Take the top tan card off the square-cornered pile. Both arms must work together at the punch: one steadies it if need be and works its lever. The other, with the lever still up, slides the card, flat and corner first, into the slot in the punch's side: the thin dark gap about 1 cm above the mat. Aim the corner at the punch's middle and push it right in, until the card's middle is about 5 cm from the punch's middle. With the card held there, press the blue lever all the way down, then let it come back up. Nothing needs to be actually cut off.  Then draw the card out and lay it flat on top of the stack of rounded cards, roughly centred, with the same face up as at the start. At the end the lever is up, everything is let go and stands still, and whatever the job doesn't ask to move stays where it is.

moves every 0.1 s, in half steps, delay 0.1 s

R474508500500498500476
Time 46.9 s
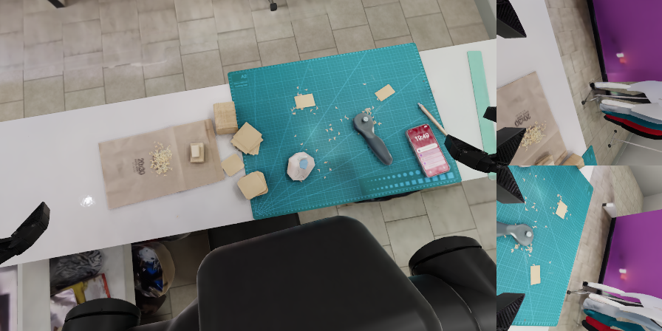C580 R608625299455559567583501555103e614633198 L392624258514558580598501482103e425634162

R450516502502496502476
R410528503504492502480
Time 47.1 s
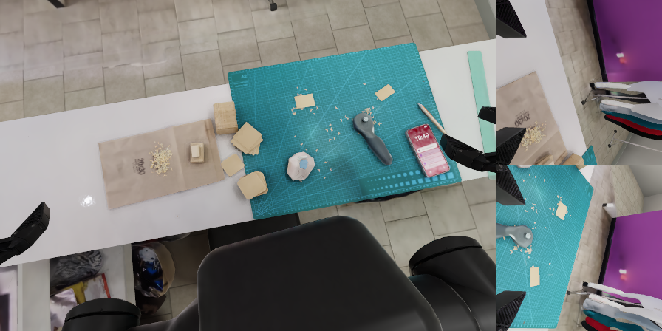C580 R603626299454559566583501556088e611635197 L392624258514558580598501482103e425634162

R383536503504490504491e453522478
R359542502504486504500e450520472
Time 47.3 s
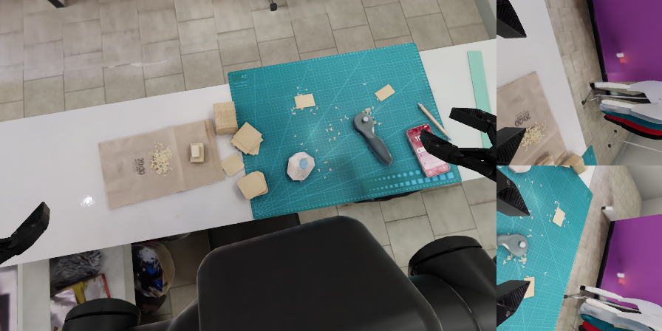C580 R592629301451557567581500559079e607637195 L392624258514558580598501482103e425634162

R356548497502486504500
R348548497502486506500
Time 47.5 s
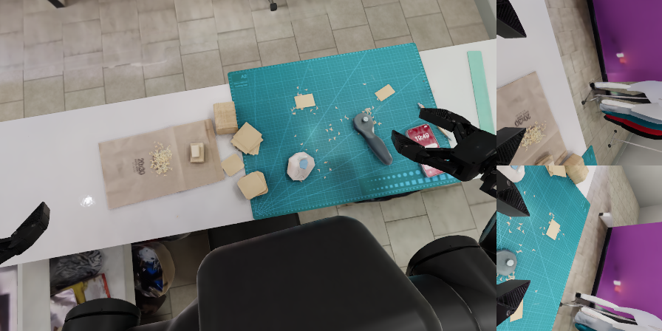C580 R582633301449556566579500561079e603639193 L392624258514558580598501482103e425634162

R348548497502486506500
R344550496504484506500
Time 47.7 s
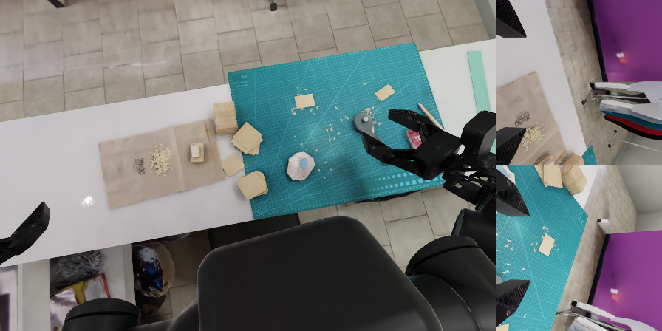C580 R563639302445553565576500565079e599639189 L392624258514558580598501482103e425634162

R346554493502484504500e555464488
R344554488500484504500e557480522
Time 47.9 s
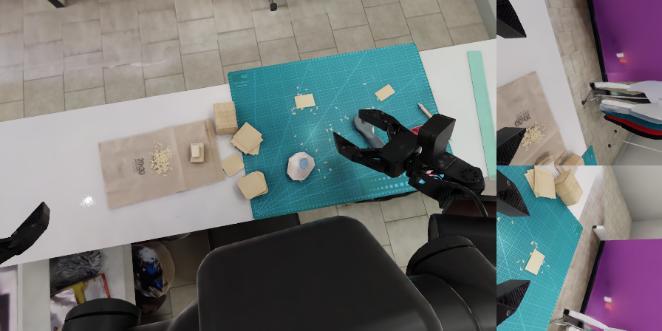C580 R548643303441550564573500568079e602637188 L392624258514558580598501482103e425634162

R352558489498484502500
R352550491500484504500
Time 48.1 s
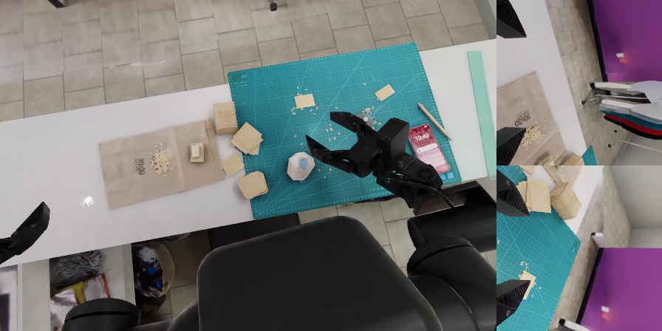C580 R534650303439551561571500571079e605637192 L392624258514558580598501482103e425634162

R358544495504484504500
R376538495502486504500
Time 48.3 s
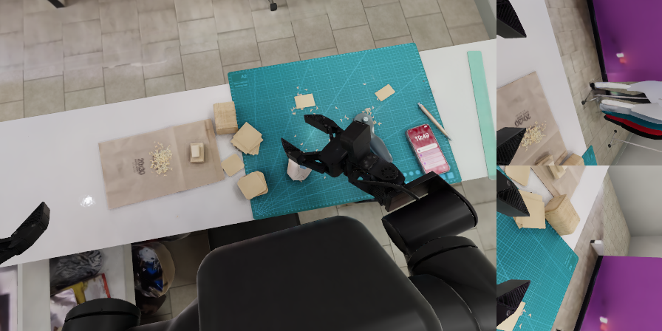C580 R523653303437550560568499573079e605639196 L392624258514558580598501482103e425634162

R396534494502488504500
R422524500502492504500
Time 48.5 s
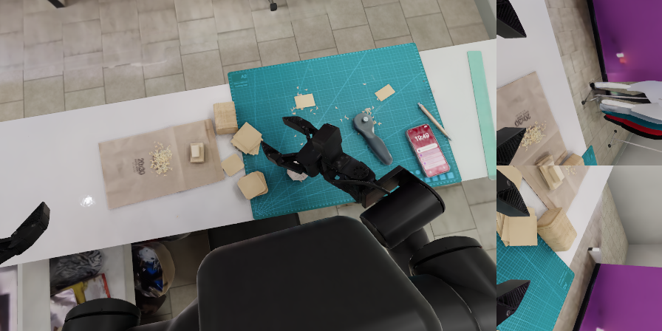C580 R512657302434548557565500576079e603642202 L392624258514558580598501482103e425634162

R440520500500494502500
R468508502
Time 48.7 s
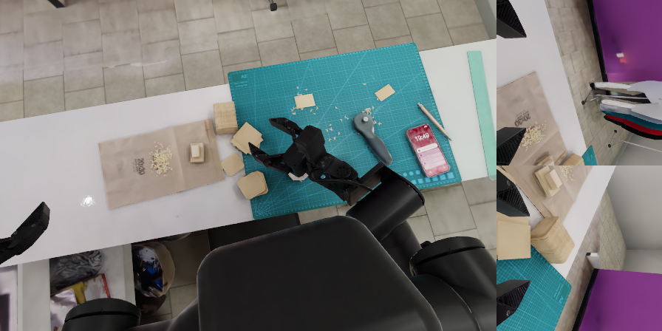C580 R504660302432547556563500577079e601644205 L392624258514558580598501482103e425634162

R488500501
hold
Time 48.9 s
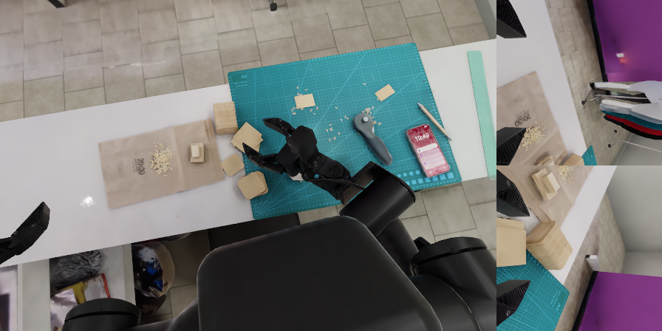C580 R502660302431547555563500578079e600644206 L392624258514558580598501482103e425634162

hold
hold
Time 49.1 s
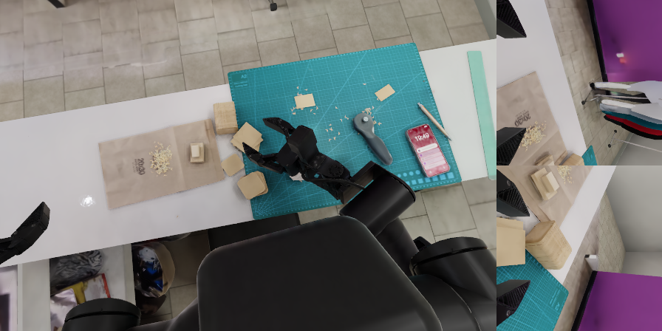C580 R502660302431547555563500578079e600645206 L392624258514558580598501482103e425634162

hold
R500514500500500500488
R498526498500500500488
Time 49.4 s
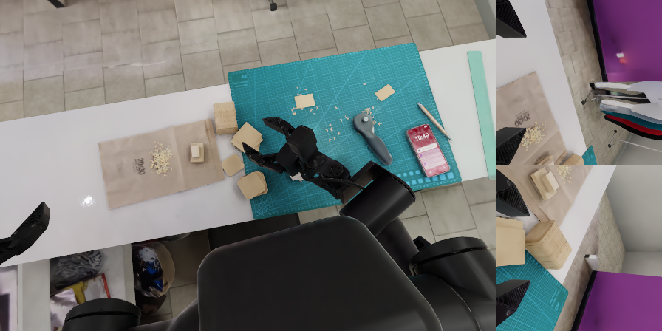C580 R502660303431547555563500578078e600644206 L392624258514558580598501482103e425634162

R499540492498500498491
R499546492
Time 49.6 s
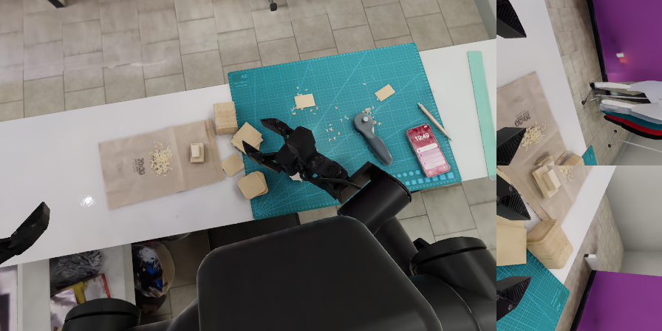C580 R501663303431546556563500578069e601644205 L392624258514558580598501482103e425634162

R498540494
R500534494
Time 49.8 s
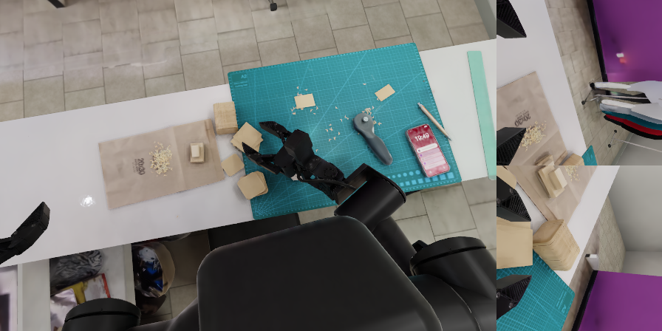C580 R501668302431547556563500578068e601644204 L392624258514558580598501482103e425634162

R502524496
R502520496
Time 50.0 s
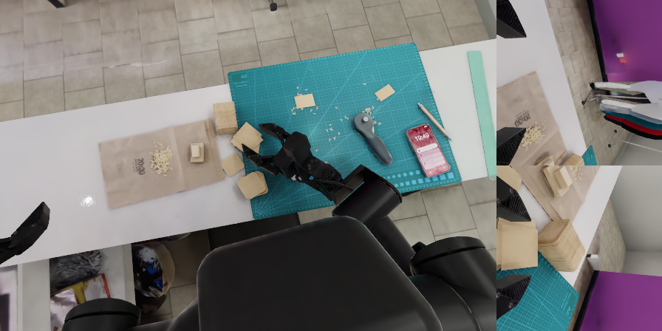C580 R501670302431547555563500578068e601643204 L392624258514558580598501482103e425634162

R500512496
R500506496
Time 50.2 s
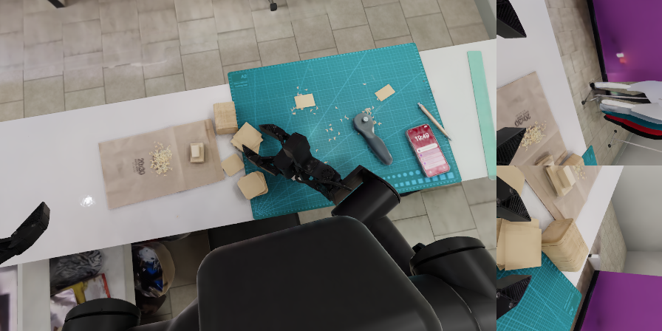C580 R501671302431547555563500578068e602643204 L392624258514558580598501482103e425634162

hold
hold
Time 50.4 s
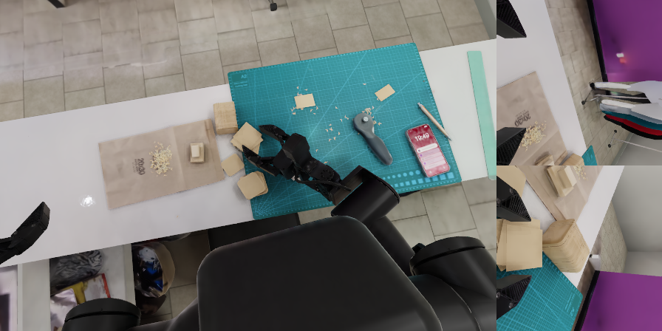C580 R501671302431547555563500578068e602643203 L392624258514558580598501482103e425634162

R502502498500500500486
R502502498500500500486
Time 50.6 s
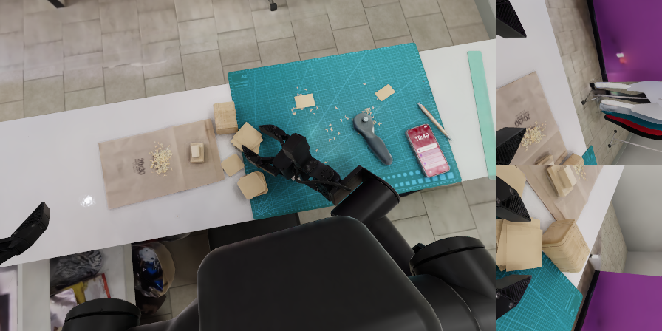C580 R501671302431547555563500578065e602643203 L392624258514558580598501482103e425634162

R500502498500500500489
hold
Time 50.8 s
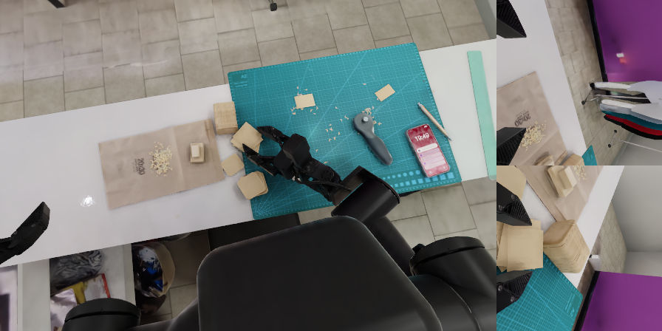C580 R501671302431547555563500578057e602643203 L392624258514558580598501482103e425634162

hold
hold
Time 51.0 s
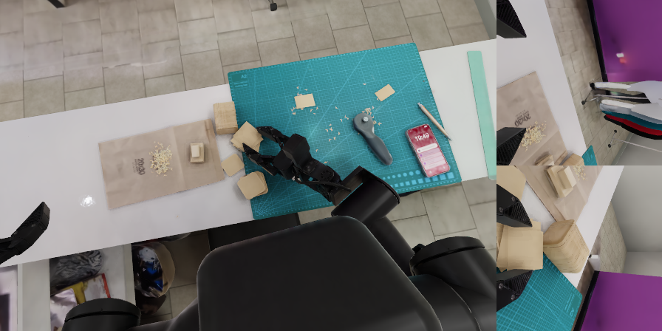C580 R501671302431547555563500578055e602643203 L392624258514558580598501482103e425634162

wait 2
R502492500
R502482500
R500462500
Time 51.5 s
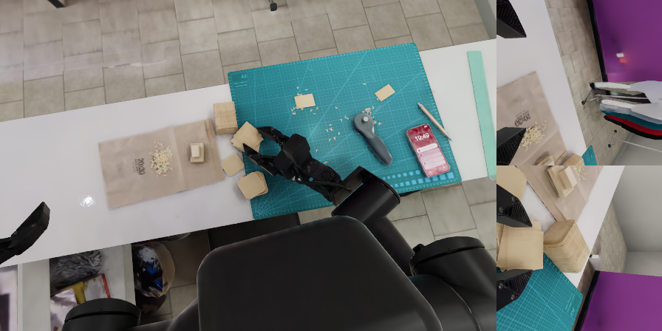C580 R501671302432548555563500578054e602643203 L392624258514558580598501482103e425634162

R496442502
R494452506
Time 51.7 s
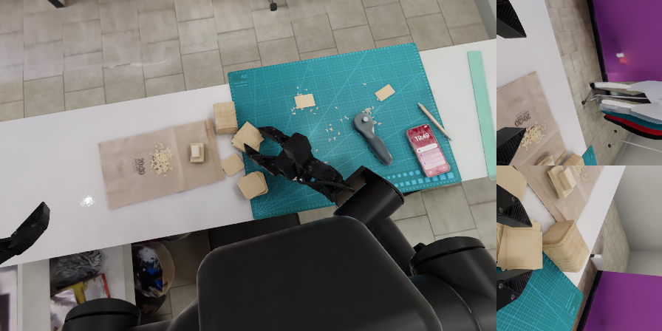C580 R502667301432549555563500578054e601643204 L392624258514558580598501482103e425634162

R494474506
R496490502
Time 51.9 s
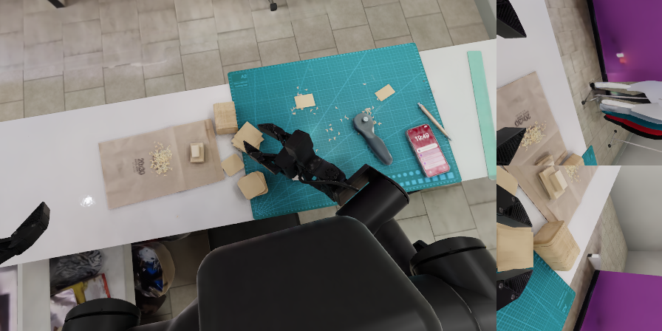C580 R502665302432548555563500578054e601644205 L392624258514558580598501482103e425634162

R496490502
R496490502
